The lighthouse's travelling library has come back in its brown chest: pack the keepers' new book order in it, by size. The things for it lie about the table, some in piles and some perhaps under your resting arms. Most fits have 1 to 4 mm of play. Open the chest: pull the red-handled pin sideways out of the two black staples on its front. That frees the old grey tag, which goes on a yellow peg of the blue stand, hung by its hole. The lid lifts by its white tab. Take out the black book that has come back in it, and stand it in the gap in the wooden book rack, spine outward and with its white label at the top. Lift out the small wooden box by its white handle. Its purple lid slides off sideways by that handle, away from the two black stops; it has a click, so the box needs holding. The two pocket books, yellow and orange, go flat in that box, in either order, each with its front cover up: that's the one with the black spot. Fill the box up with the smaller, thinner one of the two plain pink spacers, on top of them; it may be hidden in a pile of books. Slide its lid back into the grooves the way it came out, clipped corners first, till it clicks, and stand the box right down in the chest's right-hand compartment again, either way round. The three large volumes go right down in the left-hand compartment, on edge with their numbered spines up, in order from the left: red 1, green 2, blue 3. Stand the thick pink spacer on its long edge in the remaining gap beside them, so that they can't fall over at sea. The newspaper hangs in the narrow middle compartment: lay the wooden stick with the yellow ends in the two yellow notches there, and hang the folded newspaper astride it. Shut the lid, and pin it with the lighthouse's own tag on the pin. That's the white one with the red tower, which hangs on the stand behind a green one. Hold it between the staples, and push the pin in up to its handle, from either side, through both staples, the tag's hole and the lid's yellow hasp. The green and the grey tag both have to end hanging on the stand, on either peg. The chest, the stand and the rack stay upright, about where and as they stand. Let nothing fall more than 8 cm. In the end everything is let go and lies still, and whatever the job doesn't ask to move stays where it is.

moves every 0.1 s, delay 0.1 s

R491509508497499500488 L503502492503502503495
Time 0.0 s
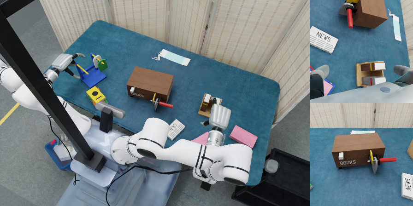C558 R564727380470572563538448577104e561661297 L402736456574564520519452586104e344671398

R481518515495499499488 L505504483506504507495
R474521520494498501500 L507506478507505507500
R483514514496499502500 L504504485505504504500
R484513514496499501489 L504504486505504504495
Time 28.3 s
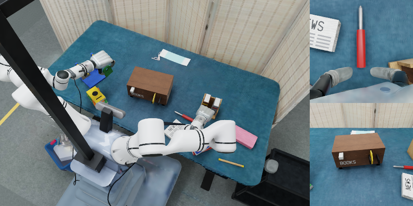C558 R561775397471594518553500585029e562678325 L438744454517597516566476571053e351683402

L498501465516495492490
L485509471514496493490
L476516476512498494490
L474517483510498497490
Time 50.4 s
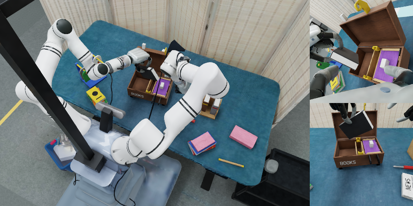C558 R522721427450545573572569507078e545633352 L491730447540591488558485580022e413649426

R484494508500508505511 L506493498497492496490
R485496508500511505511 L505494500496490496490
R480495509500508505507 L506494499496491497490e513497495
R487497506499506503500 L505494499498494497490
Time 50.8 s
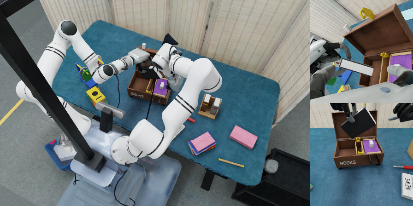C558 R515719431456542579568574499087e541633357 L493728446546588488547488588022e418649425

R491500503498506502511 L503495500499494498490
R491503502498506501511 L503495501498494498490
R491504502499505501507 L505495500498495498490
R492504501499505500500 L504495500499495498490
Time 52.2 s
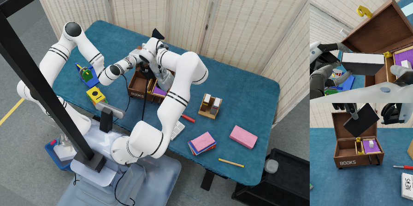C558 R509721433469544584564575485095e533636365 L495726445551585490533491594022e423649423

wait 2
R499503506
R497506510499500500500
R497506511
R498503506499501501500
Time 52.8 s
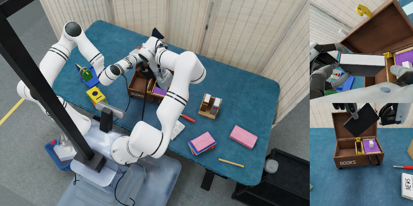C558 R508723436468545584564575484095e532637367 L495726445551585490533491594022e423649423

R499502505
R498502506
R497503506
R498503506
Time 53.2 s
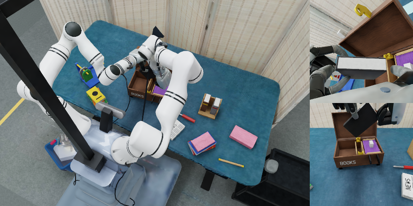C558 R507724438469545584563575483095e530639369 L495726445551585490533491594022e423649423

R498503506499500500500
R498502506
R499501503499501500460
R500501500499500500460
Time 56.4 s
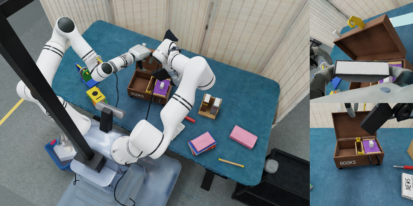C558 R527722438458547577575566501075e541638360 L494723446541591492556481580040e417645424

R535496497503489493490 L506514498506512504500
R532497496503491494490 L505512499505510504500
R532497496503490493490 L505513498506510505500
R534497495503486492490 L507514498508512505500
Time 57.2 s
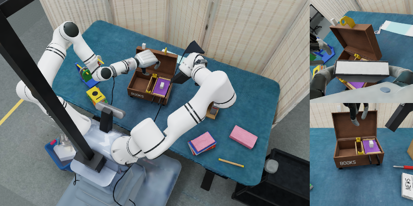C558 R551721434443553563581548533075e553637343 L500732445528596500581476553040e418651425

R534500491504485490490 L508518498509515507500
R529501491504485490490 L508517498509515506500
R529501491505485490490 L508518498509515506500
R528502489505485490490 L507518498509515507500
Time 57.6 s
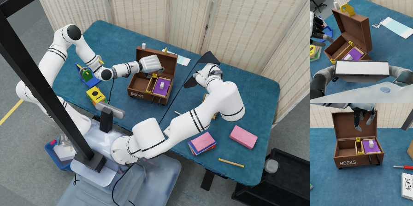C558 R564721430438558553577534553075e557638333 L504739444521598508592478531040e419654426

R526504488504485490490 L508518498509515507500
R524505488504484490490 L508518498509516506500
R523506488504484490490 L508518498508516506500
R520508486504484491490 L507518499509515507500
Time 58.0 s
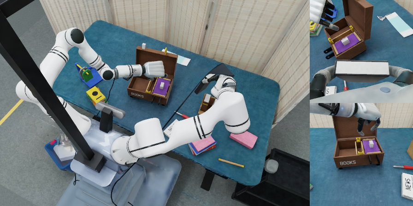C558 R574723425437565542567519572075e560641325 L508745443515598516598483507040e420658426

R517510484504484491490 L508517499510515507500
R514511484504486491490 L507516498508514506500
R510510487503488493490 L506513498507512505500
R506507491503490495490 L505511500506510504500
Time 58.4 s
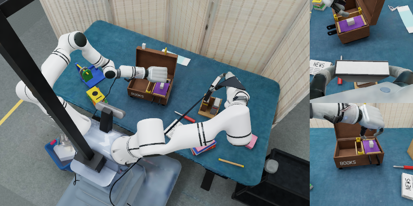C558 R580728418438571532553508584075e562647320 L511751443512596525599491486040e422661425

R504504495502494497490 L502507500504506503500
R504504495501496498490 L501505500504504502500
R503503496501495497490 L502506499503505502500
R504505494501495497490 L503507498502505502500
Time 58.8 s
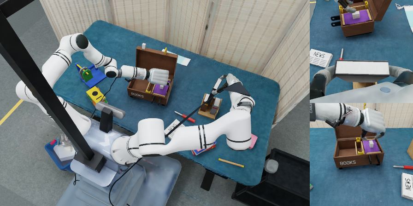C558 R581729417439574528546504589075e563650318 L512754442511595529597495478040e423663425

R504504494501495497490 L503506500503505503500
R504504495501495497490 L503505499503505503500
R503504495502495497490 L502505499504505502500
R502504495501496498490 L501504499503504501500
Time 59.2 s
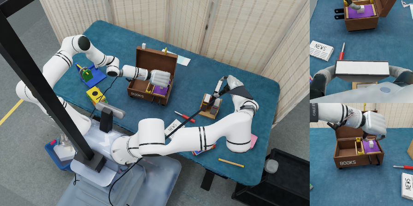C558 R583731414440576525540501592075e563653317 L514755442511594532596499471040e425664424

R501501498 L500503499
hold
hold
hold
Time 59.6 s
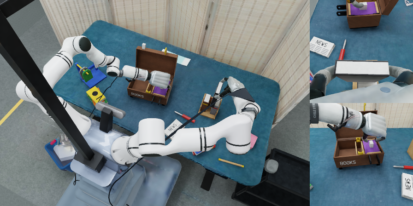C558 R583731414440576525538500592075e564654317 L514756442511594533595500470041e425665424

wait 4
R499501501501499499490
R497502502502497498490
R498504501
R500506500
R501507499
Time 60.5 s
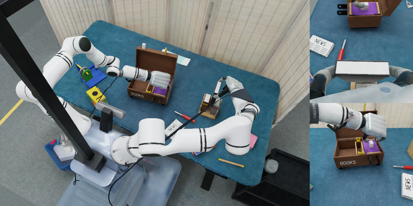C558 R582733414441577524536498593075e564656317 L514756442511594533595500470041e425665424

R501508499
R500505500
R498503500
R498504500
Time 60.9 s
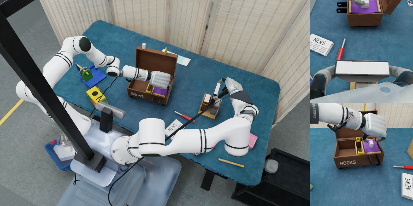C558 R582735415441577524535498593075e564658317 L514756442511594533595500470041e425665424

R500507500
R501508499
R501507499
R501507499
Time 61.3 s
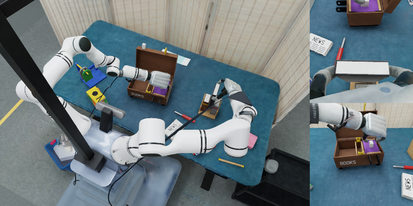C558 R581737415441577524535498594075e564660317 L514756442511594533595500470041e425665424

R502508499
R501507499
R500506500
R501506500
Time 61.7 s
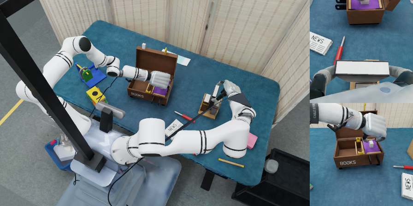C558 R581740415441577524536498593075e564663317 L514756442511594533595500470041e425665424

R501506499
R501506499
R501507499
R501507499
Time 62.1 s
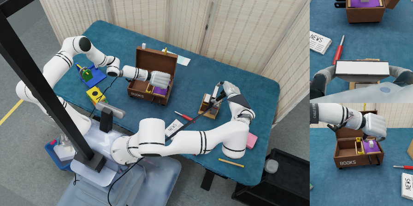C558 R582743415441577524536498593075e564665317 L514756442511594533595500470041e425665424

R500507500
R500507500
R501506499
R501506499
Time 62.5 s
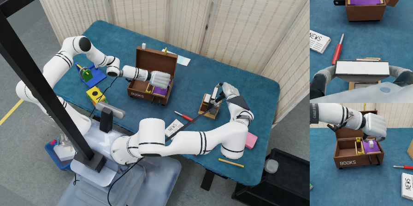C558 R581745415441577524536498593075e564668317 L514756442511594533595500470041e425665424

R501507499
R500506499
R501506499
R501507500
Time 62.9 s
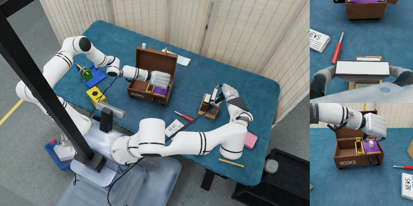C558 R581748415441577524536498593075e564669318 L514756442511594533595500470041e425665424

R501507499
R501506499
R501506500
R500506500
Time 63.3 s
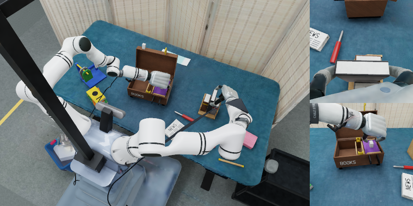C558 R582751415441577524536498593075e564672318 L514756442511594533595500470041e425665424

R500506500
R500507500
R501507499
R500506500
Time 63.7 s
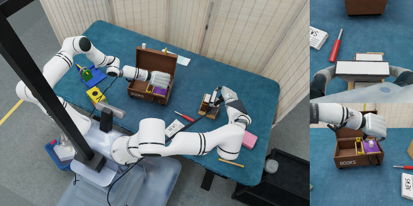C558 R581753415441577524536498593075e563674319 L514756442511594533595500470041e425665424

R501506500
R500506500
R500506500
R500506500
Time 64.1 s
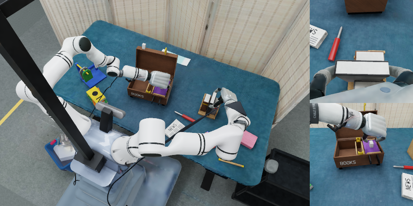C558 R582756414441577524536498593075e563677319 L514756442511594533595500470041e425665424

R500506500
R500506501
R500506501
R500505501
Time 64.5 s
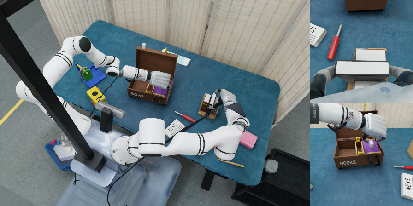C558 R582759414441577524536498593075e562679320 L514756442511594533595500470041e425665424

R499503500
R499503500
R499503499
R500500500
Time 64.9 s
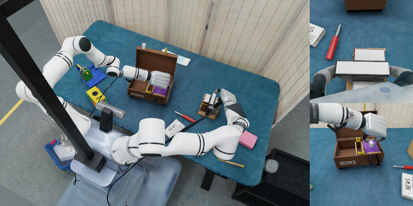C558 R582759415441577525536497593075e562679320 L514756442511594533595500470041e425665424

hold
hold
hold
hold
R500500500500500500525 L500500500500500500496
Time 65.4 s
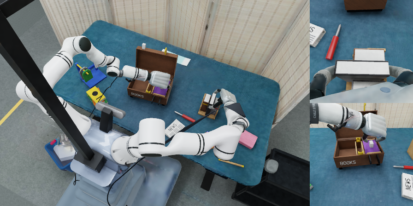C558 R582759415441577525536498593075e562679320 L514756442511594533595500470041e425665424

R500500500500500500525 L500500499
R500500500500500500518 L500500499
R500500500500500500505 L500500499
R505494498
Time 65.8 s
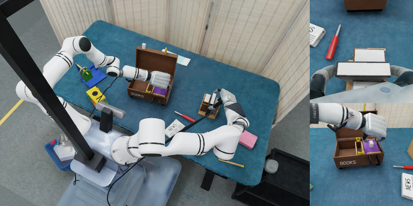C558 R582759415441577525536498593086e562679320 L514756442511594533595500470041e425665424

R509489496
R511488496
R506493497
R504494498
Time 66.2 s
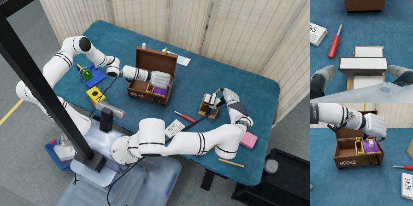C558 R585755414441577525536498593086e563676320 L513756442511594533595500470041e425665424

R504494498
R505494498
R505494498
R505494498
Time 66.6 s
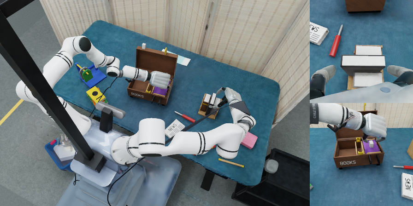C558 R587752413441577525536498593086e563675320 L514756442511594533595500470041e425665424

R505494498
R504496498
R502498499
hold
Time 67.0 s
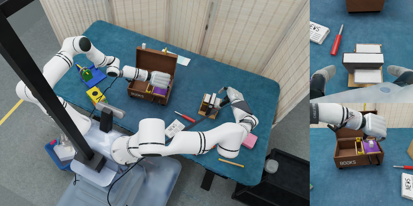C558 R588751412441577525536498593086e563673320 L514756442511594533595500470041e425665424

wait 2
L501505502
L502510504
L501513505500499501500
L499513505
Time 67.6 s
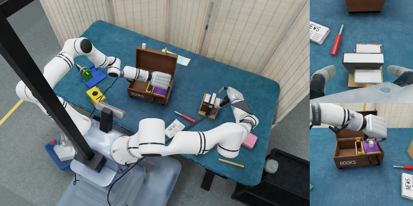C558 R588751412441577525536498593086e563673320 L515759443511594533595499470041e426667423

L499511504
L498510504
L499507504
L499505503
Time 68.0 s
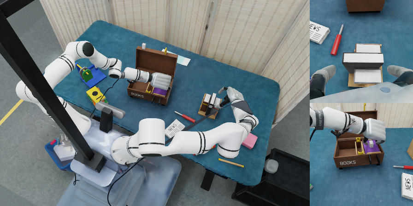C558 R588751412441577525536498593086e563673320 L515762444510594532596500471041e427670422

L499503502500499500461
L498502501500499500461
L498502500500499500490
L499502500500500500490
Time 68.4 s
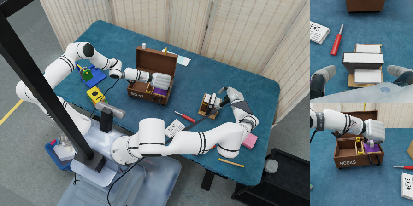C558 R588751412441577525536498593086e563673320 L515762444510594533596500471017e427671422

L499502500499500500490
R499497499504495494500 L498488500
R497493497508491489500 L498474500
R495492496510490488500 L502464501
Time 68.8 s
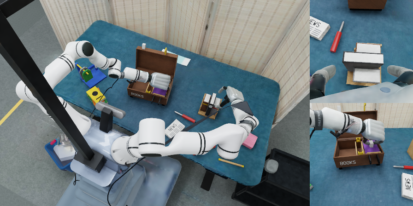C558 R588749412446581524528490595086e563675318 L514759444509594532596501471017e426667423

R495492496511490488500 L503462501
R494492496511490488500 L502463501
R494493495510490488500 L503463501
R491496495509491489500 L492469495500502501490
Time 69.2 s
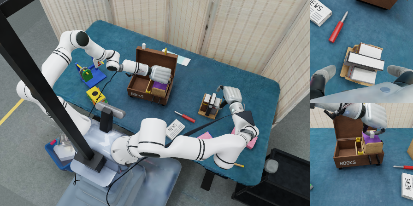C558 R585746410459586529509472596086e561681313 L514745444509594532596500471017e424654424

R489499495508492491500 L481474489500504502490
R491500496506494493500 L478480488500504502490
R491500496505494493500 L477483488500504503490
R489501495506494492500 L474484485500504503490
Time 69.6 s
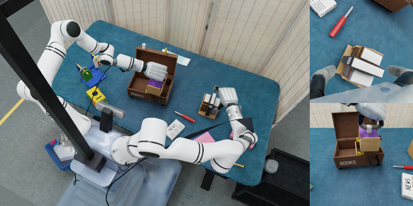C558 R581746409467589533495464593086e560685310 L505737439507595531594504466017e418643423

R487503494506493492500 L472485484501505503490e477477498
R491502496504496495500 L481490490500503502490e483486499
R491502497504496495500 L481491491500503502490
R488503495505495493500 L475489486500504502490
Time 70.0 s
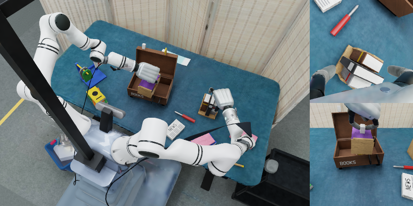C558 R577747407474589537483459589086e558689309 L496733433505595530592508461017e411635422

R484505494506493492500 L470488483500504503490
R490503496504496495500 L481491490499502502490
R489503496504496495500 L482497489500502502490
R487504495505494492500 L476501484500503502490
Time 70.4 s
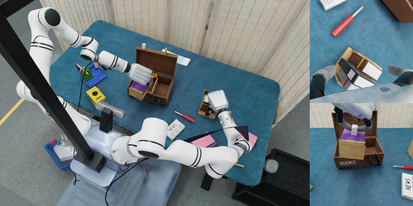C558 R572748406480589541472455585086e556692308 L486730428502595531589512457017e405630420

R482506493506493492500 L470503479498503503490
R489504495504496496500 L481501488
R488505495504496495500 L489511489500499500490
R486506495505495492500 L491523488
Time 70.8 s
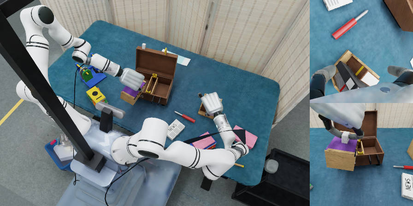C558 R567750404486588545460453579086e555695307 L477733423501595532588514454017e402630420

R480507493505493492500 L487531481497497501490
R488504495503496495500 L493519487498497501490
R488505495504496495500 L497521490498494499490
R484506494505494493500 L501528492501492496490
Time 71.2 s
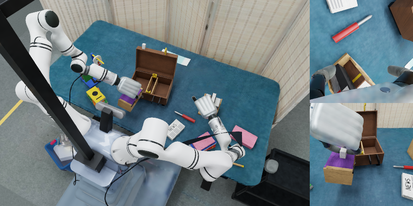C558 R561752402492586550449453573086e553698307 L475742418500595532589514457017e404639425

R478508493505493492500 L496537487499490497490
R487505496504496495500 L498523491498493498490
R481508493505494494500 L502522494499490496490
R474510491507492489500 L507528498502485492490
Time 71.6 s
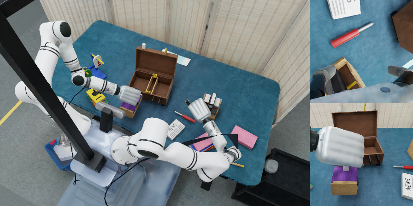C558 R554755400497583555438455565086e551701307 L474754415501595532594510468017e409655428

R478508493505493493500 L503524495499488495490
R479507493505494493500 L504521497500488494490
R473509492507492489500 L508523500503485492490
R476508492505493493500 L504520497501489495490
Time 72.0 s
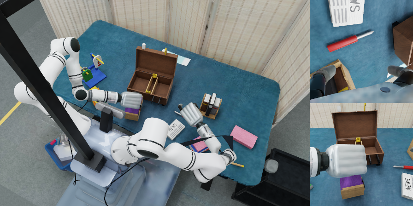C558 R543758397502578562425460553086e548703306 L475765413502594534599502487017e411674427

R478508492505494493500 L503509499500496497490
R474510491507493489500 L503505503
R474509491504493493500 L501505502
R475508491504494493500 L500504501
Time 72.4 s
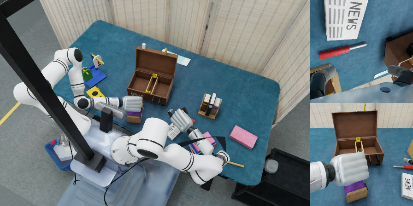C558 R534762393505573568416466542086e546706305 L476768412503594534600500491017e411683425

R472509490507493490500 L500503501
R472511489505493492500 L501502500
R473509491505494493500 L501501501
R470509490506494491500 L501501501
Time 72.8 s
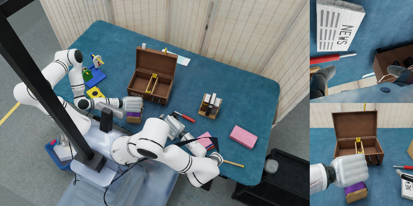C558 R524765390508566575408475531086e543708303 L476769413503594534600500491017e411684425

R469511489505493491500 L501501501
R470510489505494491500
R470510489505494491500
R471510489505494492500
